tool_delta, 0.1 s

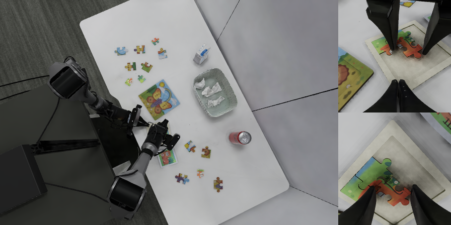R -42 1012 18, -1 100 1, -55 0 -83, 40. L -104 1017 61, 75 59 -28, -36 1 -93, 0. Camera 1032, 1 99 12, 100 -1 0

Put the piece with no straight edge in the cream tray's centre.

R500500500500500500515
